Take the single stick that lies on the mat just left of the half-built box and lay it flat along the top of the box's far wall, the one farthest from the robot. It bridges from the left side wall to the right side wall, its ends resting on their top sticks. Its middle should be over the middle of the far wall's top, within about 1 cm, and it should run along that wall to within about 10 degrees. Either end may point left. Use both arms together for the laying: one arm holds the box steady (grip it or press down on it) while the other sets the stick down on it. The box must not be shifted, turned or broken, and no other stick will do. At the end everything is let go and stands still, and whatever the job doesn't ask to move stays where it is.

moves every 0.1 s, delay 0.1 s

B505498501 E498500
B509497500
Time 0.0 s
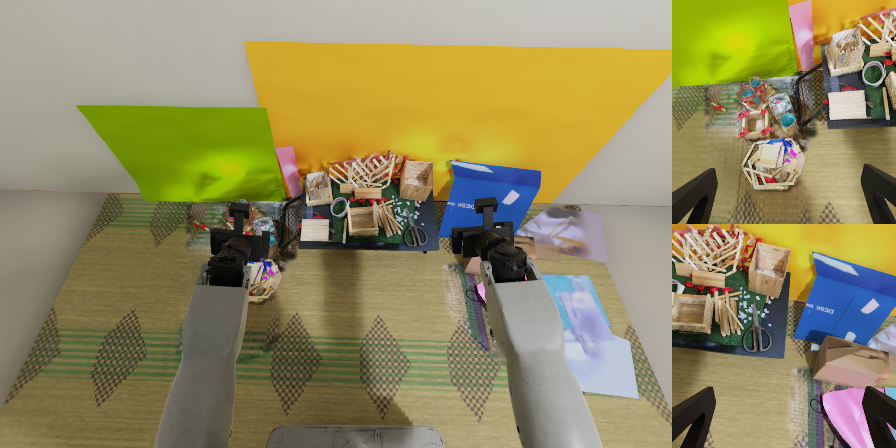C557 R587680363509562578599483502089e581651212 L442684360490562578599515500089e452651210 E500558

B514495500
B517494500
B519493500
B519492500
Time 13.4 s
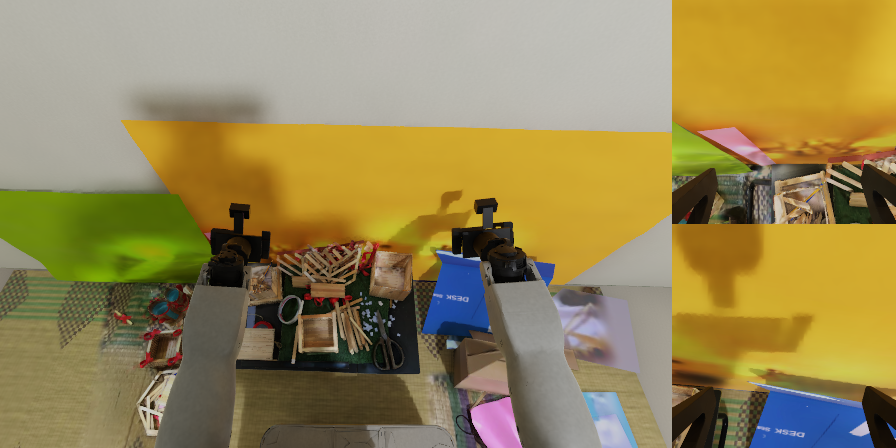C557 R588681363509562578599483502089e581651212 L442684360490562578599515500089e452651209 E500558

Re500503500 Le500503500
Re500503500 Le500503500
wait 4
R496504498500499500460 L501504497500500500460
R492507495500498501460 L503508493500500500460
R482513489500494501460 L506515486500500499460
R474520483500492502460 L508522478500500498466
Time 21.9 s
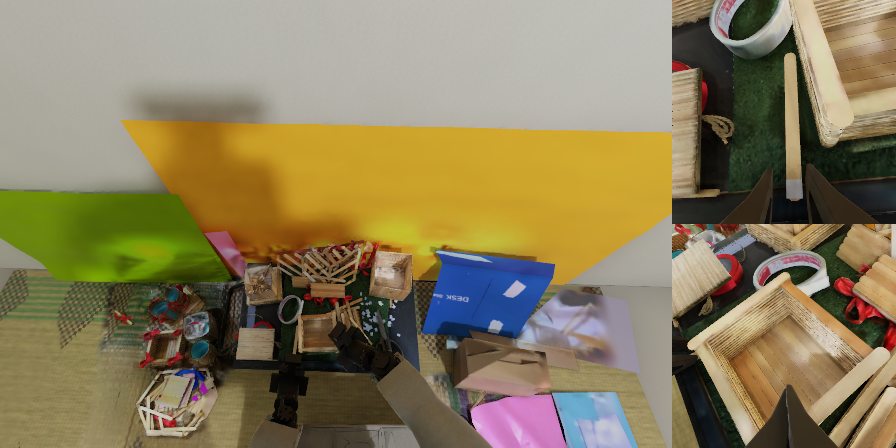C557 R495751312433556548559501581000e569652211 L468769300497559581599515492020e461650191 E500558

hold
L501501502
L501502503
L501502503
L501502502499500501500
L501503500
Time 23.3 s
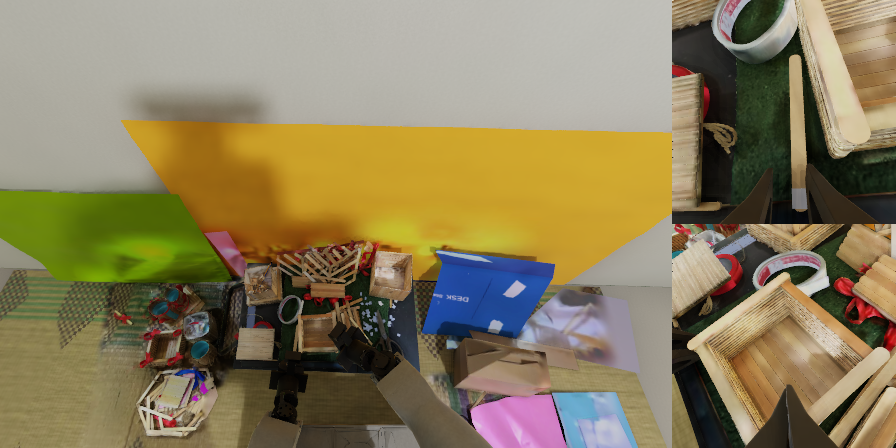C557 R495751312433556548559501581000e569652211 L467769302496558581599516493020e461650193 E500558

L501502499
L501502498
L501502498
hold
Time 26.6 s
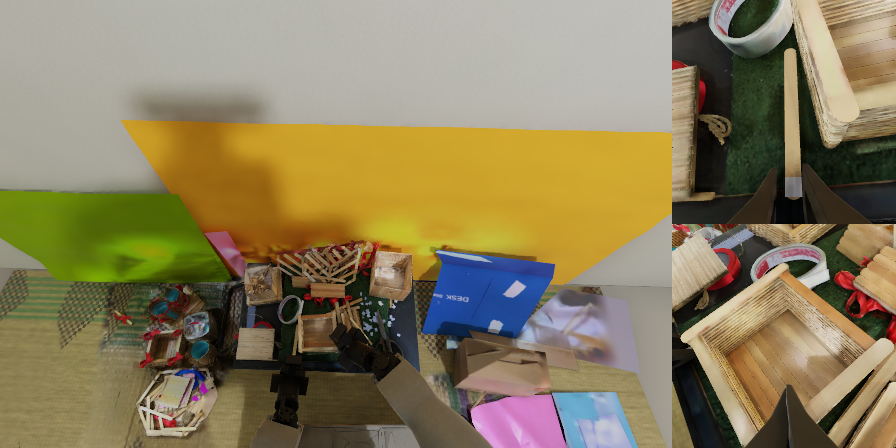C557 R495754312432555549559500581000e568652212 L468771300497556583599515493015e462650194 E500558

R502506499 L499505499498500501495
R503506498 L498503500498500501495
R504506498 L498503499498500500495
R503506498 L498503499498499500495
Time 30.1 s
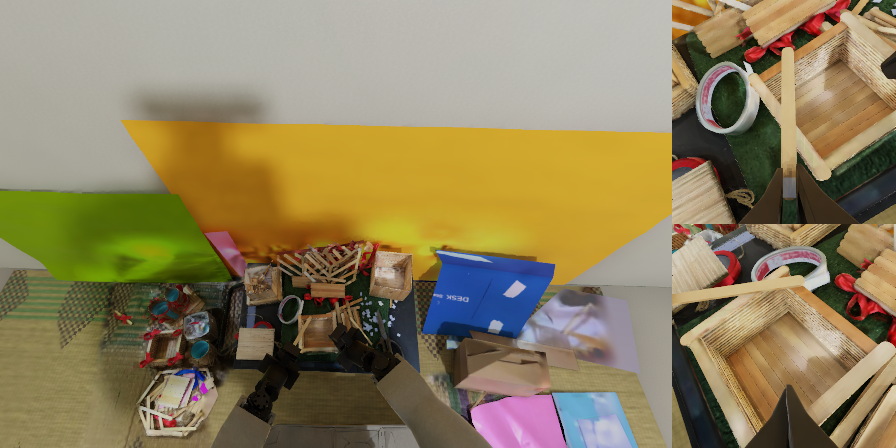C557 R495754313432555549559500581000e568652213 L469751305531558575583521449008e438646185 E500558

R501502499 L502494519503519503500
R501502499 L503493520503519503500
R501501499 L502493520503519503500
L501493520503519503500
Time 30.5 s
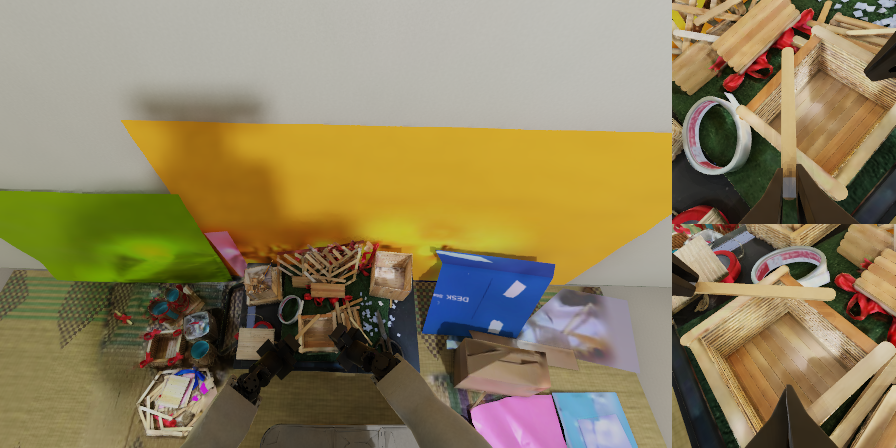C557 R495754313432555549559501581000e568652213 L471750310546559567569524431008e431646193 E500558

R500501499 L501494520503519503500
R500500499 L502494520503518503500
L502493520503518503500
L503495520502519503500
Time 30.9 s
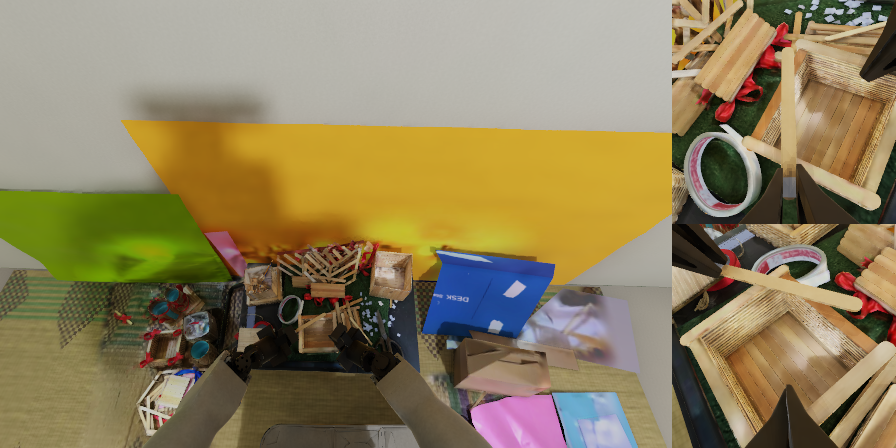C557 R495754312432555549559501581000e568652212 L471748315559560554548528417008e425645205 E500558

L503497520502519503500
L501497516503511502500
L502498514503509501500
L504503507501511501500
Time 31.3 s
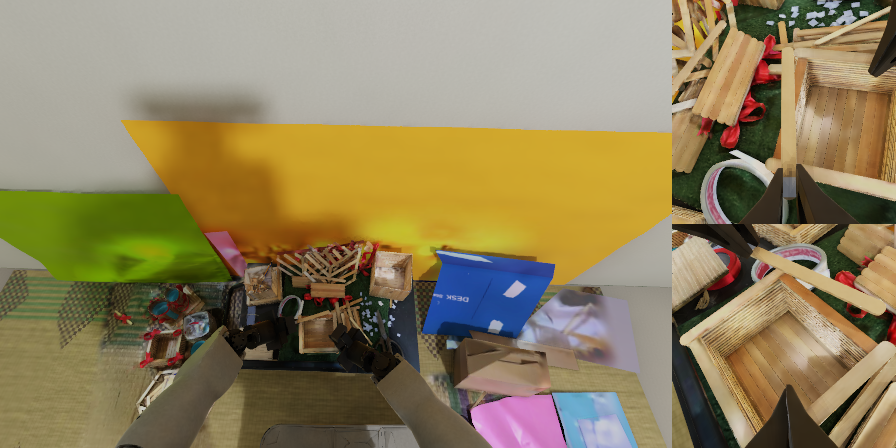C557 R495754312432555549559501581000e568652212 L472747322567561543529531410008e423644216 E500558

L504506505500512502500
L503499512502508501500
L504498513503507500500
L507501508502509500500
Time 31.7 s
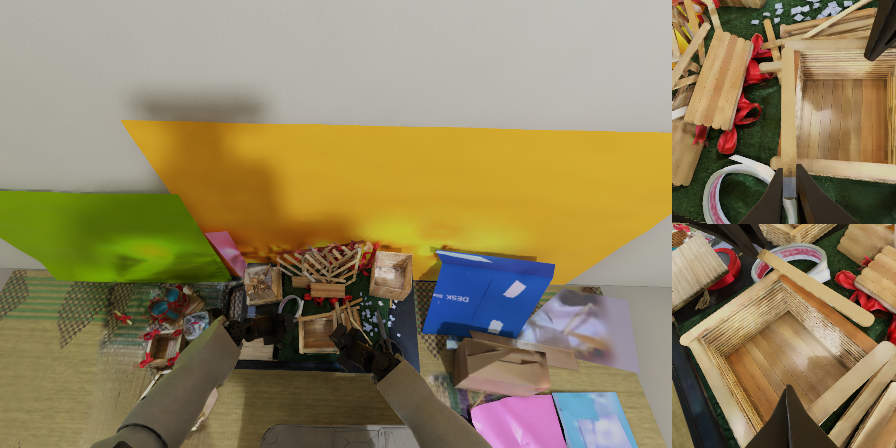C557 R495754312432555549559501581000e568652212 L471749324570563534517531407008e423644223 E500558

L507504504501508501500
L506501505501506500500
L506500506501505500500
L505500503501504500500
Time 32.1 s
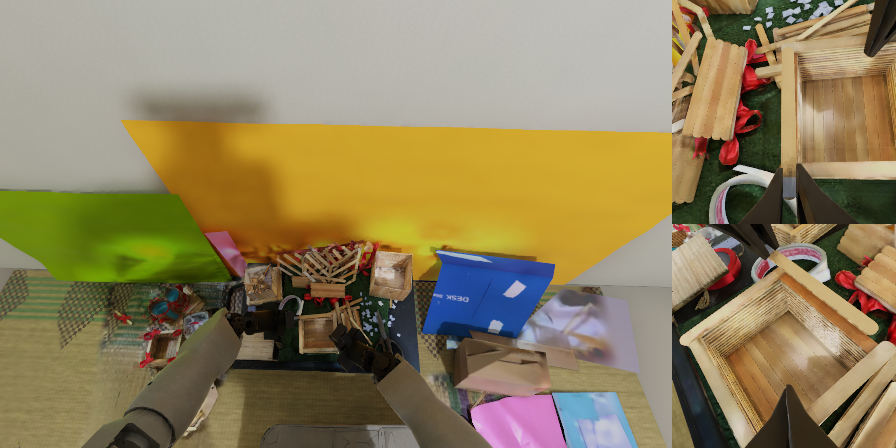C557 R495754312432555549559501581000e568652212 L472750325572563528509532406008e424643228 E500558

R500501500 L505500501
L505499500
R500502501 L505500499
L505501499
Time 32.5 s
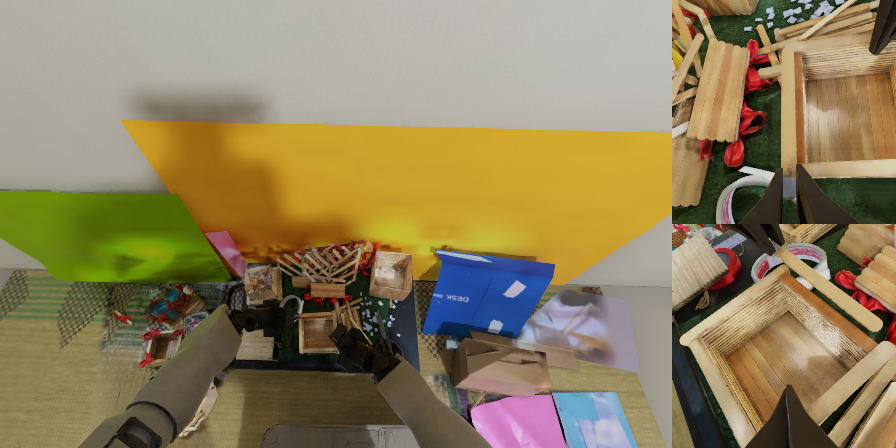C557 R495754312432555549559501581000e568652212 L472749326572563527507533406008e425643230 E500558

R500502500 L505500499
L504500499
L503500500
hold
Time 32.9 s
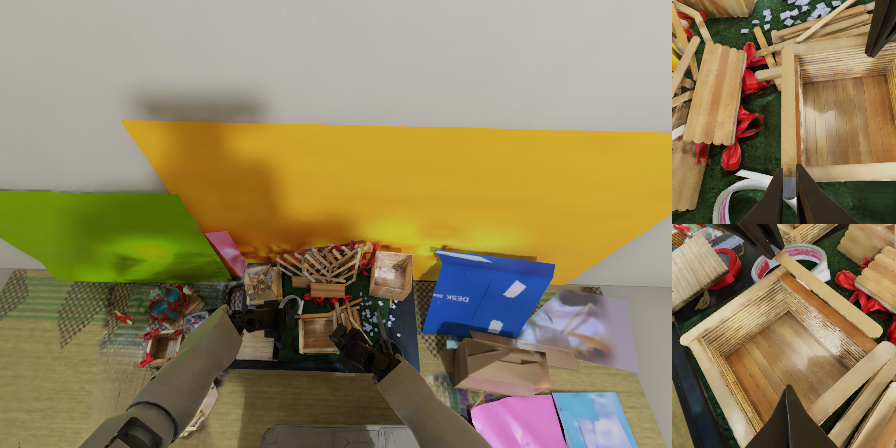C557 R495754312432555549559501581000e568652212 L473750326573563527506533406008e425643230 E500558

hold
R500501500
hold
R500500500
L501503499
L503504500
L504506499
L503506500
R499501500 L502506501
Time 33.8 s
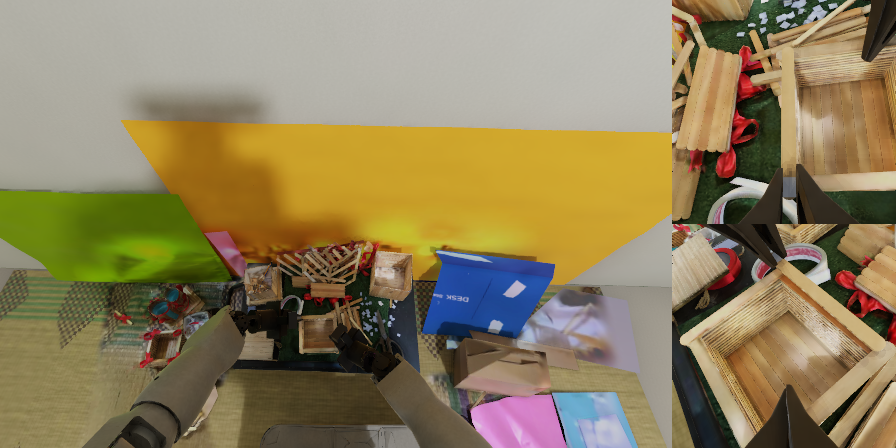C557 R495754312432555549559501581000e568652212 L474751325573563526506533406008e426644230 E500558

L501506502
R500502500 L500505502
R500502501 L499504502
R500502501 L499504502
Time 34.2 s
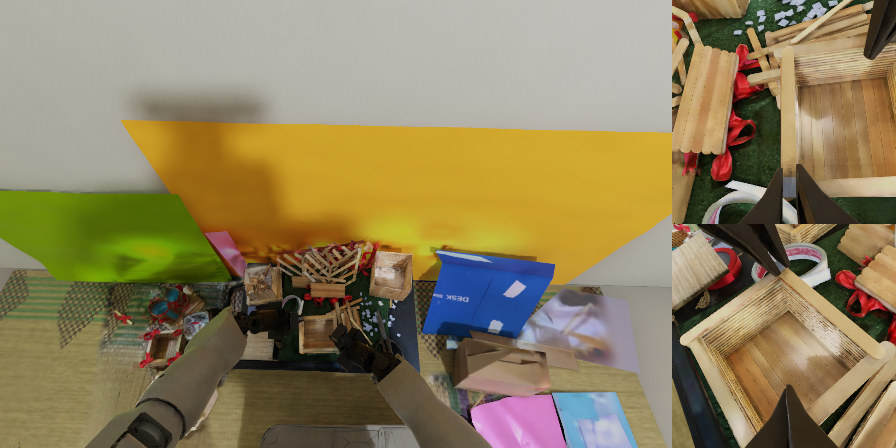C557 R496754312432555549559501581000e568652212 L475752325573563526506533406008e428644232 E500558

R500502501 L498505501
R499502501 L499504501
R500502500 L499505501
L499505500
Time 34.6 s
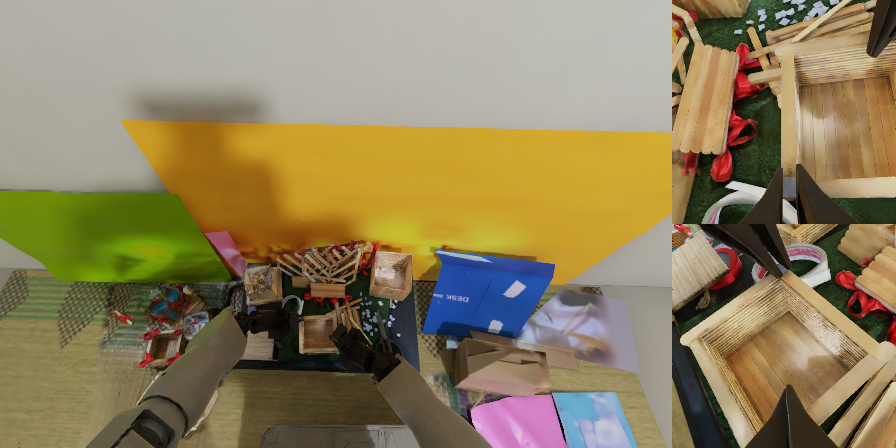C557 R496754312432555549558501581000e568652212 L475753326574562526506533406008e429644233 E500558

R499501500 L499505500
L500500500500500500500
hold
hold
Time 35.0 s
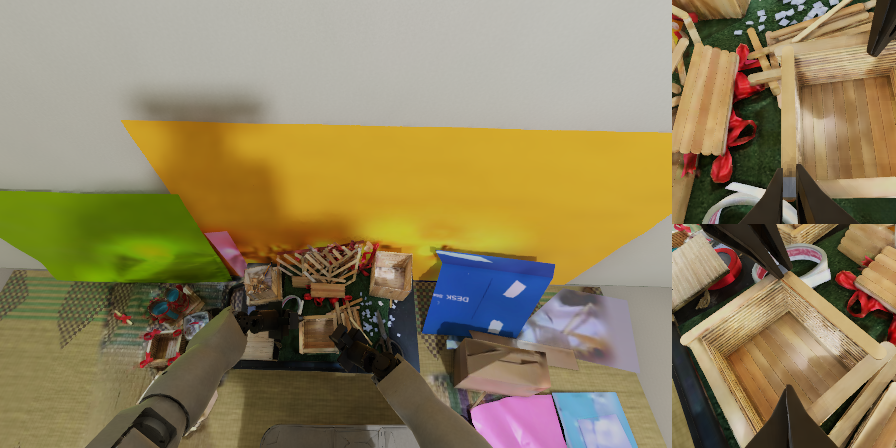C557 R496754312432555549558501581000e568652212 L475753326574562526505533406008e429644233 E500558

L498502500
R499501501 L498502499500500500514
R500500501 L499502500500500500511
L499502500500500500507
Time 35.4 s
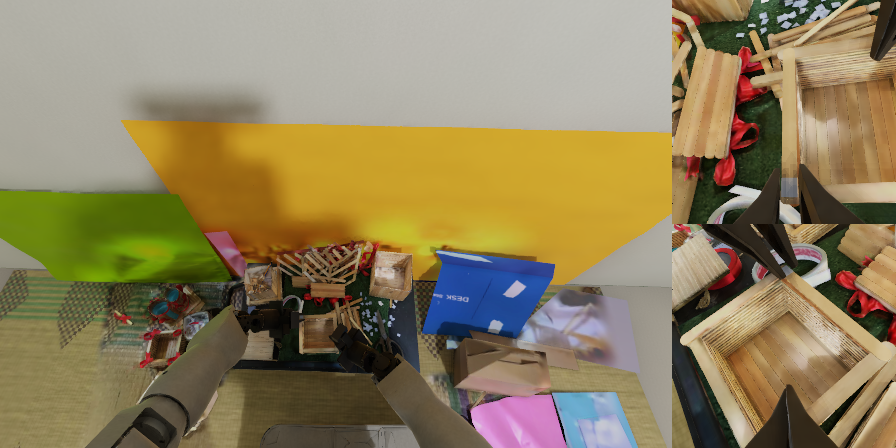C557 R496754312432555549558501581000e568652212 L476753326574562526505534406018e429644233 E500558

hold
R499500500
hold
hold
hold
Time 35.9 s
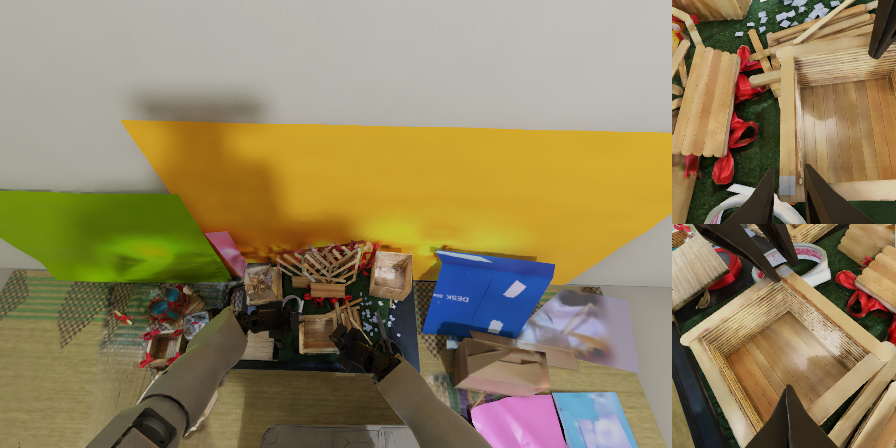C557 R496754312432555548559501581000e568652212 L475753326574562526505534406018e429644233 E500558

hold
hold
R500495499 L500496499
R501490499 L500490498
R507478494 L498476494
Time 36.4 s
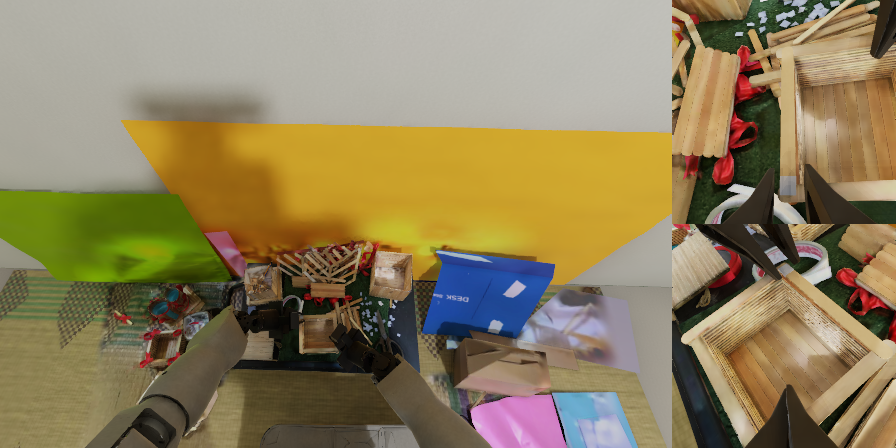C557 R496754311433557548559501581000e569651210 L476752326574562526505534406018e428644232 E500558

R512467492 L495467488
R516466490 L492467483
R517473488 L491474480
R512482491 L494483484
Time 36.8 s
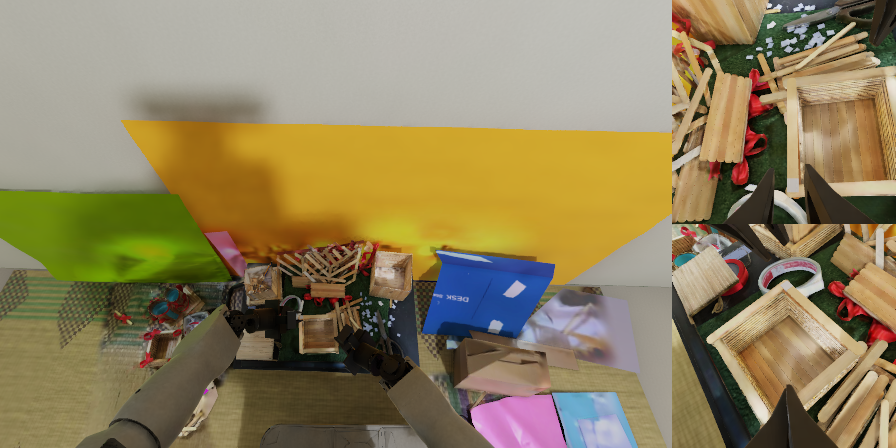C557 R501743308433557548559500581000e576651201 L475740322574562527505534406018e419642222 E500558

R506486495 L498488489
R501491501 L499494496
R498492504 L501496500
R497494505 L501498502
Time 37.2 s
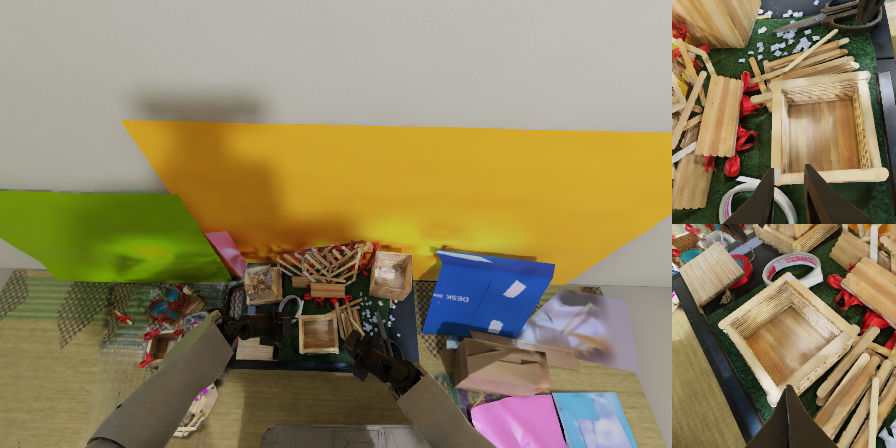C557 R504741304434557548559500581000e581650196 L473737318574563526505533406018e414640217 E500558

R497494505 L501498502
R497494505 L501498502
R497495505 L501498502
R497496504 L501499502
R498498503
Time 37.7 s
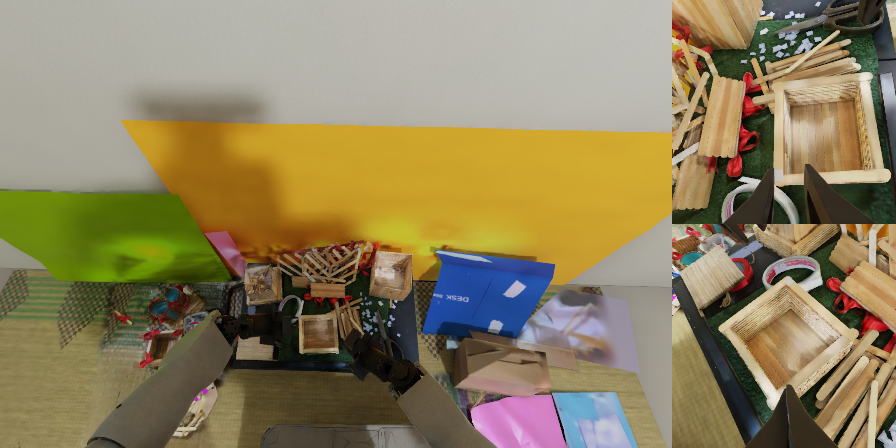C557 R504740305433557548559500581000e581650196 L473736318574562526505534406018e414640217 E500558

R499499502
hold
hold
hold
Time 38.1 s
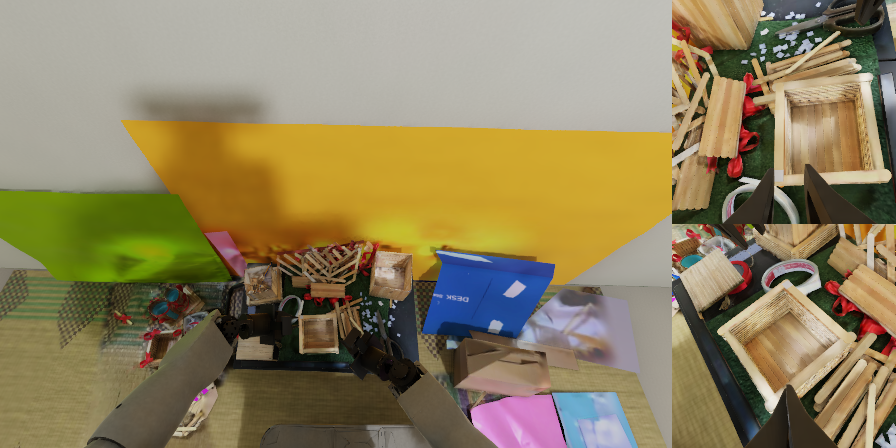C557 R504739305433556548559500581000e581650196 L473736318574562526505534406018e414640217 E500558

hold
hold
hold
hold
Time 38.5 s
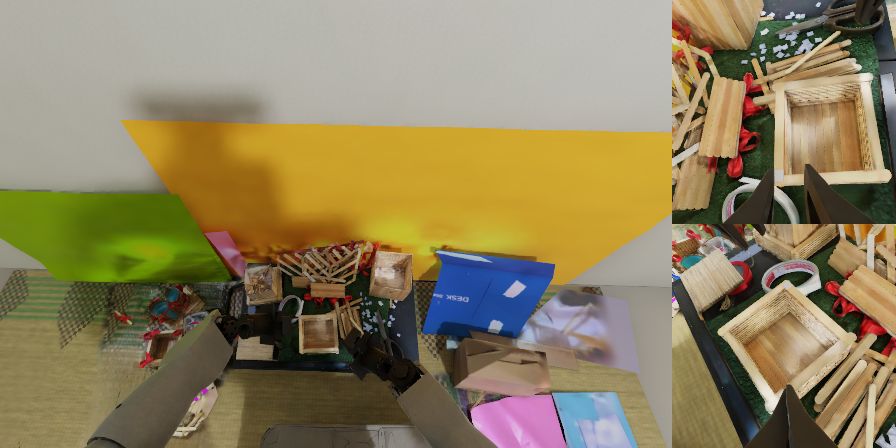C557 R504739305433556548559500581000e581650196 L473736318574562526505534406018e414640217 E500558

hold
hold
hold
hold
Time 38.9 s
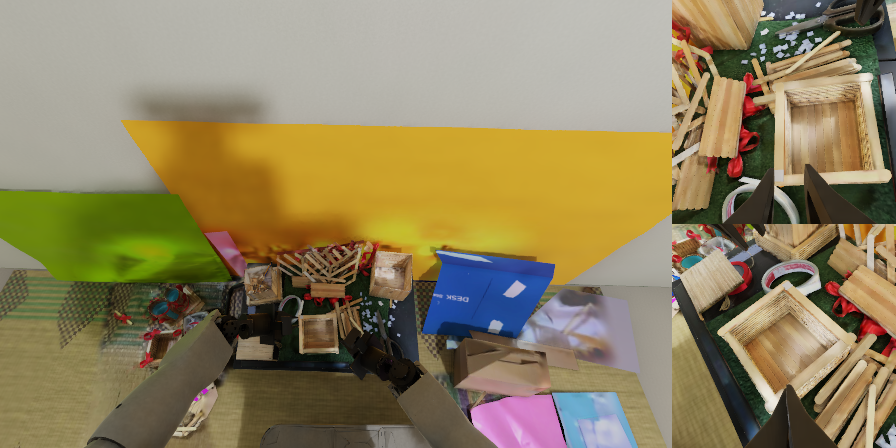C557 R504739305433556548559500581000e581650196 L473736318574562526505534406018e414640217 E500558

hold
hold
hold
hold
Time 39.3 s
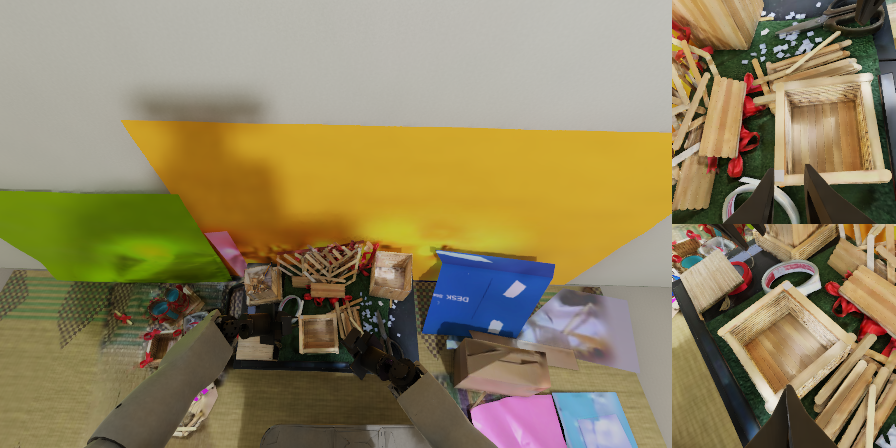C557 R504739305433556548559500581000e581650196 L473736318574562526505534406018e414640217 E500558

done
